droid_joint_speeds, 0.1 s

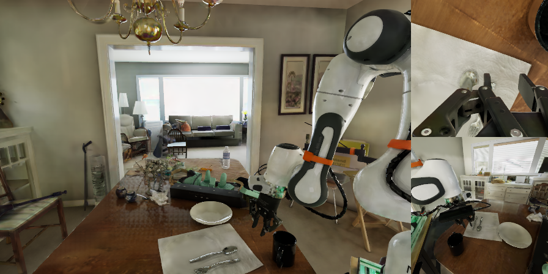R joints -75 11 43 -161 -42 182 -65, 388 -123 122, 24 1 -97, -93 29 -23, 39. Camera 127 535 605, 61 -77 -18, -79 -62 0

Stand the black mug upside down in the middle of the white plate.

[0.14, -0.18, 0.16, 0.03, -0.78, -0.55, 0.60, 0.55]
